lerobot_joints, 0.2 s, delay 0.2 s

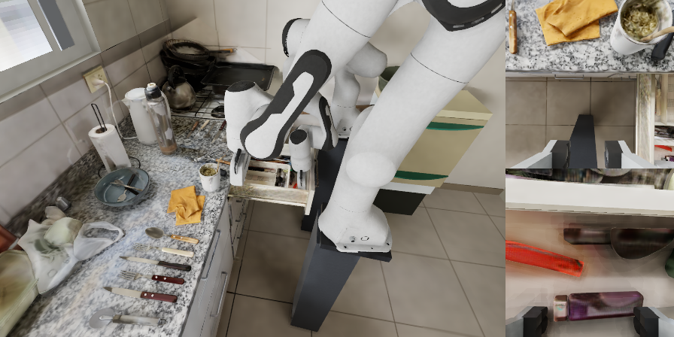R joints 52 53 2 -146 -21 186 116, 126 -42 -137, -20 -14 -97, 7 -99 13, 67. L joints -11 -16 9 -169 5 152 34, 328 285 165, 0 0 -100, 7 -100 0, 26. Camera 169 837 694, 17 -73 -67, -97 -23 0
{"right_j1.pos": 51.9, "right_j2.pos": 53.4, "right_j3.pos": 2.5, "right_j4.pos": -145.8, "right_j5.pos": -21.0, "right_j6.pos": 185.9, "right_j7.pos": 116.0, "right_grip.pos": 86, "left_j1.pos": -10.8, "left_j2.pos": -16.3, "left_j3.pos": 8.5, "left_j4.pos": -168.7, "left_j5.pos": 5.1, "left_j6.pos": 152.4, "left_j7.pos": 34.0, "left_grip.pos": 34}

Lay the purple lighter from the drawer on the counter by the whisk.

{"right_j1.pos": 51.9, "right_j2.pos": 53.4, "right_j3.pos": 2.5, "right_j4.pos": -145.8, "right_j5.pos": -21.0, "right_j6.pos": 185.9, "right_j7.pos": 116.0, "right_grip.pos": 100, "left_j1.pos": -10.8, "left_j2.pos": -16.3, "left_j3.pos": 8.5, "left_j4.pos": -168.7, "left_j5.pos": 5.1, "left_j6.pos": 152.4, "left_j7.pos": 34.0, "left_grip.pos": 34}
